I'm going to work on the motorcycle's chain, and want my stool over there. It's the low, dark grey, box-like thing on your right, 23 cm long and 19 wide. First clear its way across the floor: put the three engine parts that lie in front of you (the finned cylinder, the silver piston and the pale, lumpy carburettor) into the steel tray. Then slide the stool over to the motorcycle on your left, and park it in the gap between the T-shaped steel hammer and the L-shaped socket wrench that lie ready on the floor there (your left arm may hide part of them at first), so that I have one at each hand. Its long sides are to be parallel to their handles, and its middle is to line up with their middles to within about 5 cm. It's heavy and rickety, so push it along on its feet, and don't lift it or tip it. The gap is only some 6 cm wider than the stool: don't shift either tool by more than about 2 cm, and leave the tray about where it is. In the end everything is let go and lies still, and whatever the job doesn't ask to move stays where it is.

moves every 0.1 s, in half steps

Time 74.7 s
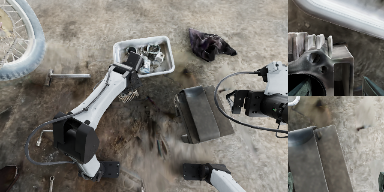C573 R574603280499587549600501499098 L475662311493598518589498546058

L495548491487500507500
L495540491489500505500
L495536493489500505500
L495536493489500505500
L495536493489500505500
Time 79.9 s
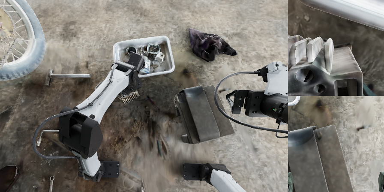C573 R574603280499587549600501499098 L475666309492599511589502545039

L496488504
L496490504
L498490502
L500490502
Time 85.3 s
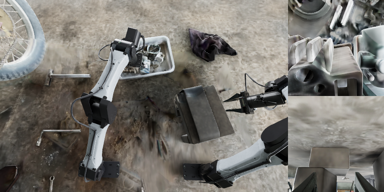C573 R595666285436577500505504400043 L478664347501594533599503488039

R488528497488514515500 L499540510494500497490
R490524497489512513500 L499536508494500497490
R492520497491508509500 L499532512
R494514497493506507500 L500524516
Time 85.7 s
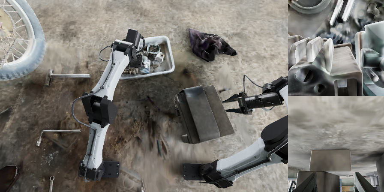C573 R595668285434575500501501400043 L478665346501595531599503488039

R494512497495506506500 L502522518
R494512497495504506500 L502524516
R494512497495504506500 L500522514
R494510495495504506500 L501524508
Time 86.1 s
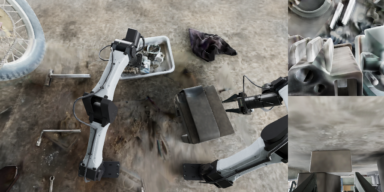C573 R594669285433574500499500400043 L478665348502595532599502489039

R496506496 L501524506
L502524504
L500524502
L500524500
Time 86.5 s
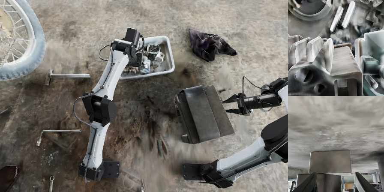C573 R594669285432573500498499400043 L478665349502595533599501489039

L500524498
L500522498
L500522498
L500522498
L500522496
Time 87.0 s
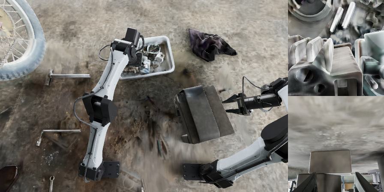C573 R594669285432573500498499400043 L478665349502594533599501489039

L500522496
R496500504502498500495 L500516498
R493500505504496500495 L500510498
R489500509508492501495 L500508498496500500516
R485498512510490503500 L500506498496500500516
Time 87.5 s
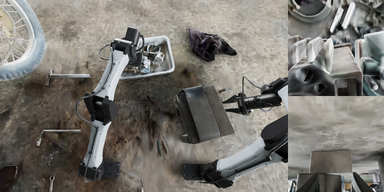C573 R594669285431573501498499400037 L478664351503594534599501489047

R480498516512488503500 L500504498498500500514
R476496519512486503500 L499514476488500503500
R475494521514484504494 L501518470492500501500
R477494522516484502494 L503514472502500500500
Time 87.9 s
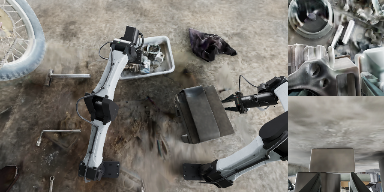C573 R591669287430571500503503400032 L478665354504592540599501488054

R479492524516484502495 L498500464512498499500
R481490526516484502500 L500488468524498499500
R481490526518484502500 L501486472530498499500
R483488528518484500500 L505484476534500498500
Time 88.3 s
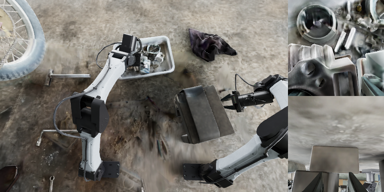C573 R588670288428569499508507401029 L477663354505582557599501490054

R483486528520486500494 L507482477536500498500
R483486530520486500494 L509482475536502498500
R483486530520484500495 L507474473526502499500
R482488532520484500500 L505466470518502502500
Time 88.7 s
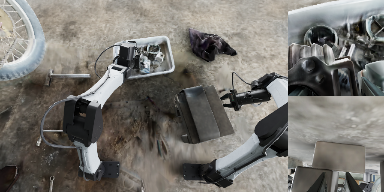C573 R585669290427568499513512402022 L476661355507567574600500490054

R484488532520484500500 L507448471510502503500
R485488530520486500500 L507430473
R489486527516488500500 L507430473
R491486525514490500494 L510430465
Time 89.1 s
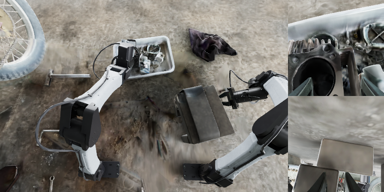C573 R583669293426568498517517403020 L476656355507563577599502490054

R493488523514490500494 L507442458
R492488519512492499500 L507448455
R492488517512492499500 L509452455
R492488517510492499500 L511462455494500499500
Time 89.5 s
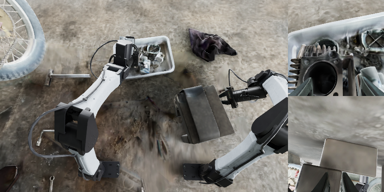C573 R582669294426567499519519404016 L475649354506562578600502490054

R494488517510492499500 L511474453492500499500
R494488517510492499500 L513478453492502499500
R494486517510492499500 L513476453492502499500
R494486515510492499500 L514476451492502499500
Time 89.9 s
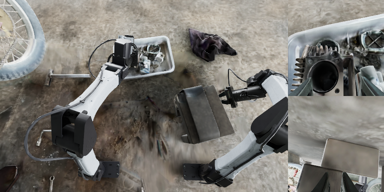C573 R581669294426567498520520404016 L475646353506562578600502491054

R494486515510494499500 L515482453492502499500
R494488513508494499500 L515488455492502499500
R494488513508494499500 L515496457490502499500
R497488512506496499500 L515498457490502499500
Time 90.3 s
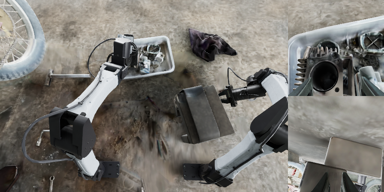C573 R581668296426567499522522405016 L475644352506561579600502491054

R499492508 L515498457490502499500
R500496502 L515498459490502499500
L514496467494500499500
L506502481
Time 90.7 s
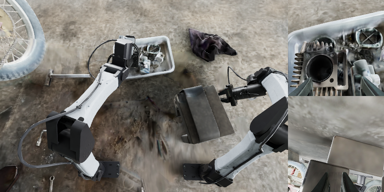C573 R581668296426567499523523405016 L477643348507563577599502489054

L499510488
L497512494
L498506498
hold
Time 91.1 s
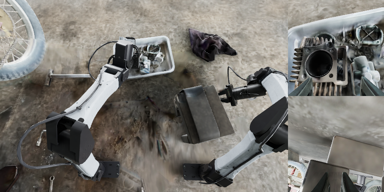C573 R581668296426567499523523405016 L477644347506565576599502490054

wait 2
R491500495 L495496489500508504500
R481500490 L490492479497514510500
R470494495502500502500 L480484460494526519506
R466482502504502504500 L475474451493534523506
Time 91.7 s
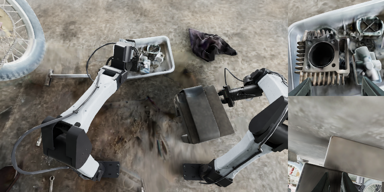C573 R578669295425566497524523406016 L475643342507568573598508484058

R466470514507506509500 L474470447493542527507
R466464516509508513500 L468472448493544529500
R460460518510508517500 L466478448492544531506
R451454523512508521500 L468480446492546531500
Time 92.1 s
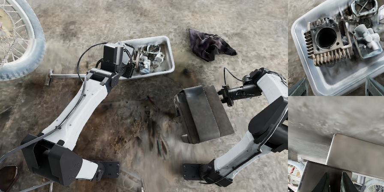C573 R577669296425566498523523406016 L470639331509573567592520465066

R443452526513506524500 L470480446493546529506
R434448531515504524500 L470480448493548529500
R422450533517498524500 L470480448493548529506
R411450536519494524500 L470482448493548529500
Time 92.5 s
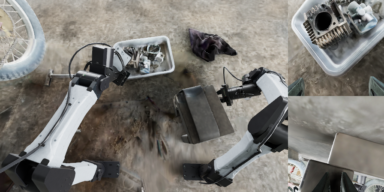C573 R576668297425566499523525406015 L465635321510579560578531446074

R500500500500500500500 L500500500500500500500
R500500500 L500500500500500500500
R506498497 L498510502496496498500
R506498497 L496516496494502501500
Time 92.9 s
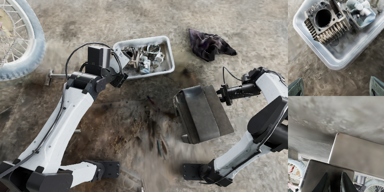C573 R576668297425566499524525406015 L463633319510579560577532445075

R506498497 L498510502
R506498497 L498510504
R500492500502500502500 L493506493495508506500
R492486503504500504500 L488504483493516511500
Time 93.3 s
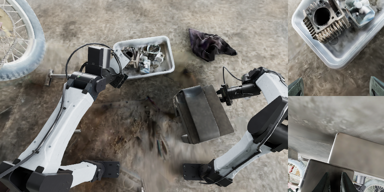C573 R576668297425566499524526406015 L463634318510581558575532443075

R481476510507502511500 L482494466492528519505
R470464517508504515500 L475478457495536524505
R461456522510506521500 L469466454497542526506
R453448527513506526500 L467466454497544526500
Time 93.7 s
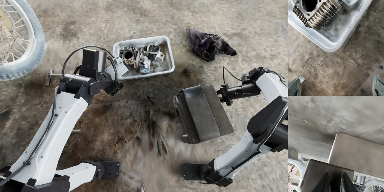C573 R576668297425566499524526406015 L459633309507586551561537430082

R444444530515504526500 L469470456495548526506
R434440535517502528500 L470468458495548526500
R424444536519496526500 L472464461497550526506
R418448535519490524500 L474456463499550526500
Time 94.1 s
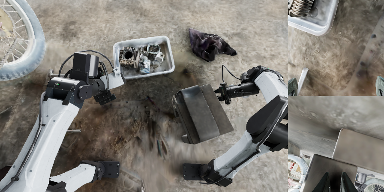C573 R573666299423564499525529408015 L453631298504591541538537415090

R414452533519488524500 L472454463501550526505
R414458529520486522500 L470456464501548526500
R413464522518484522500 L466458464499548526505
R409468520516482522500 L466460464499548528500
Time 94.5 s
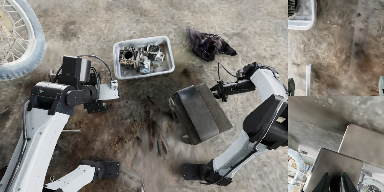C573 R569664301422563498529534411015 L448627289502594535512535407096

R500500500500500500500 L500500500500500500500
R500500500500500500500 L500500500500500500500
L500506502496494498500
L496508496
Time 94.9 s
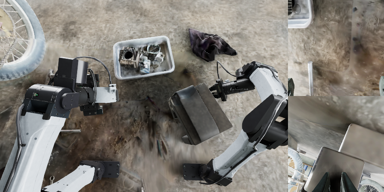C573 R568664301423563498531535412015 L447625287501594535509535407097

L500506502
L500506504
L500506504
R503522492507506495500 L500506504
R508542487517510488500 L502506504
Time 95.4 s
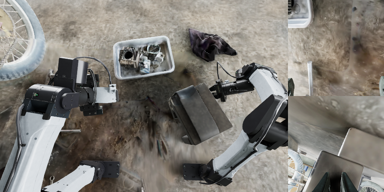C573 R568665302423563500531537412015 L447626287500594535509535407097

R509550477522512482500 L502506504
R509540475523514478500 L502504504
R498514482515510488500 L502504504
R485494486504506498500
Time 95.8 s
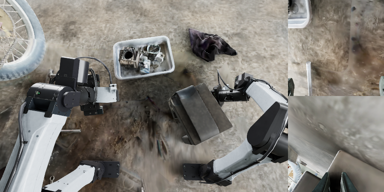C573 R569673300429569516528548417015 L447627287500594534509534406097

R473482493501502508500
R460474496502500516500 L502496502
R452466499504498521500 L502496502
R444458500505496525500 L500496502
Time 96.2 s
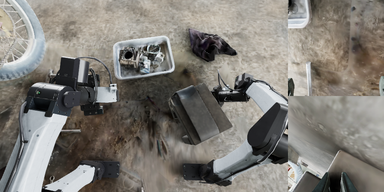C573 R569673300429569516527548416015 L447627288500594534509533406097

R433454503507494527500 L500496502
R423452503509490529500 L502496502
R411452504511486531500 L502496502
R401452505511480531500
R393454504513476530500
R389458504511474529500
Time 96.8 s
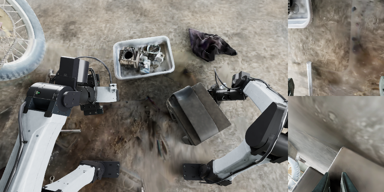C573 R564672301428567514532551420015 L447626288500594534509534406097

R391464500509476529500
R394468498507476529500
R402468495505478531500
R408470494505478531500
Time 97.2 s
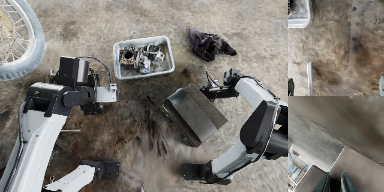C573 R556671301425566508539554425015 L447626288500594534509534406097

R408470494505478529500
R408470492505478529500
R407470490503478528500
R407472488503478528500
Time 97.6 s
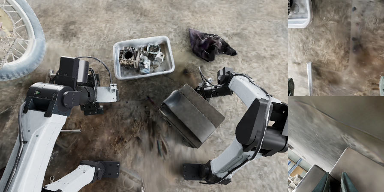C573 R549671301424565503545556431015 L447626288500594534509534406097

R409472486501478528500
R409472484501478528500
R409472482501478528500
R408474480501478528500
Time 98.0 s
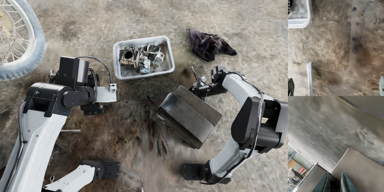C573 R543671301422563497551559437015 L447626288500594534509534406097

R410474478499478528500
R412476476499478526500
R414476474497478526500
R415476472497478526500
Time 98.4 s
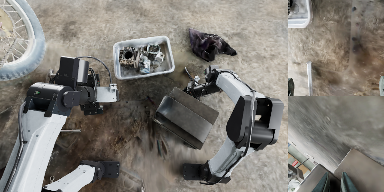C573 R537671300422561490555562444015 L447626288500594534509534406097

R415478470497478526500
R417478469495478524500
R415480466495478524500
R416480462493478523500
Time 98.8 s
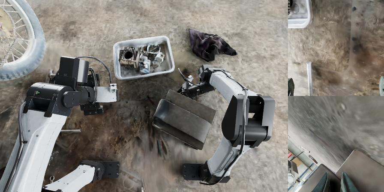C573 R530670298421560484559564451016 L447626288500594534509534406097

R418482461493478523500
R422482461494478521500
R443490469494484515500
R464496478495490509500
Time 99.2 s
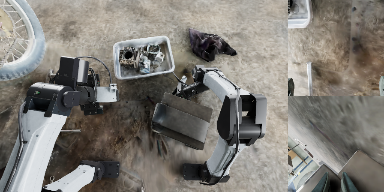C573 R525670296422558478561566457016 L447626288500594534509534406097

R481502486493494505500
R489506489494494503500
R495510491496494500500
R501512494
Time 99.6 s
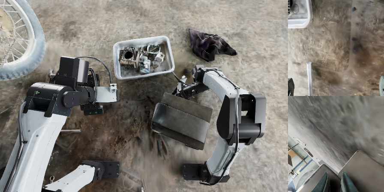C573 R525670296422558478561566457016 L447626288500594534509534406097

R504516496496496496500
R508518499499496494500
R514520500499496492500
R518524502499496490500
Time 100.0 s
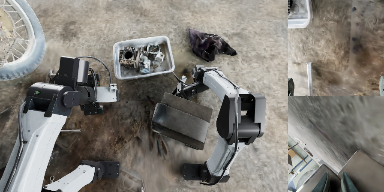C573 R525670296422558477561566457016 L447626288500594534509534406097

R520524502499496490500
R518524502501496490500
R516524502501496490500
R516522502501496492500
R516522502501496492500
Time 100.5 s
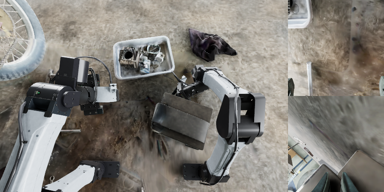C573 R525671296422558476562565457015 L447626288500594534509534406097

R514522502501496492500
R512516501501496494500
R506502505
R501496506
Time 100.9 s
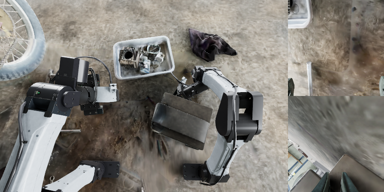C573 R527674295425561474566563458015 L447626288500594534509534406097

R499496506
R500496504
R498496504
R498496502
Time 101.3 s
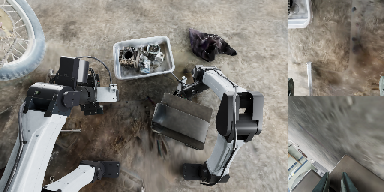C573 R527674296425561475566563459015 L447626288500594534509534406097

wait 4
R509496509500504500500
R518492516500508500500
R537488530498514498500
R548488540496518498500
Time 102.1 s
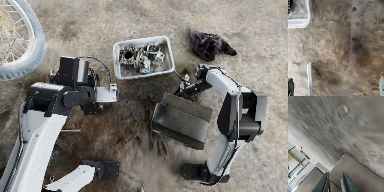C573 R531672299424561478564563456015 L447626288500594534509534406097

R558488541496520498500
R561492533494520495500
R564494517493526493500
R566496505491532493500
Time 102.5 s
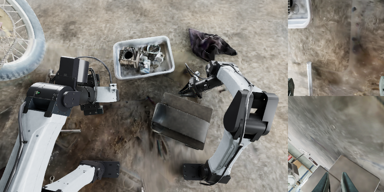C573 R542670304422561487558562447015 L447626288500594534509534406097

R568498487489536491500
R568492471489536491500
R566482467491536489505
R566480467493536489505
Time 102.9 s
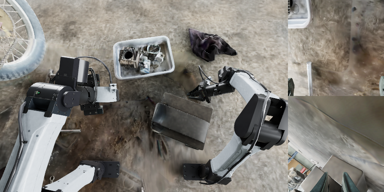C573 R553671301422563499547558433019 L447626288500594534509534406097

R564486465491536489500
R565490463489536489500
R565490463489536489500
R565490463491536489500
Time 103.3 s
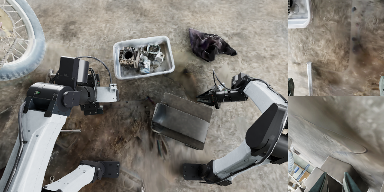C573 R565670297426566512535554423020 L447626288500594534509534406097

R565490463491536489505
R565492461489536489505
R563494459489538489505
R561496457489540489500
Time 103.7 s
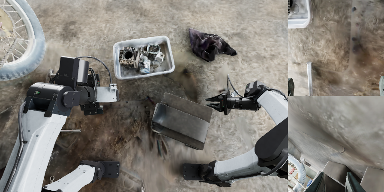C573 R576669291432569524520550416026 L447626288500594534509534406097

R554496450487544489500
R547498443487548489500
R528500433485546488516
R514502425485544490516
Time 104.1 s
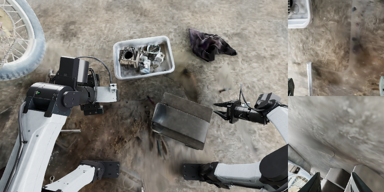C573 R583668283442573537503547412039 L447626288500594534509534406097

R497506423485540492520
R486510424487538492513
R474512427487534492517
R468512428487532494512
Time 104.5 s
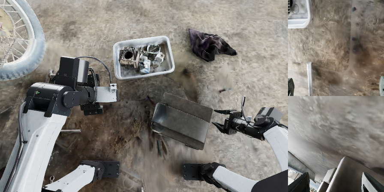C573 R580668271452576543489543411063 L447626288500594534509534406097

R466514430489532495516
R465518432489532495511
R467518436489530495516
R472518443489528495511
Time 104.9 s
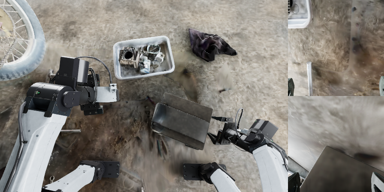C573 R574669262460578547478542412084 L447626288500594534509534406097

R479518451491524495505
R488518464490518497500
R487518468490516499511
R485520468490514499511
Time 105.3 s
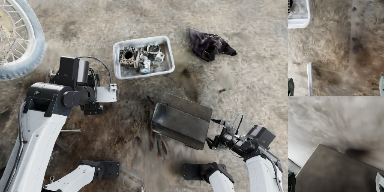C573 R572669258465579550472542414095 L447626288500594534509534406097

R486518466490512499505
R487520468490512499500
R487520470492510499500
R487520470492510499500
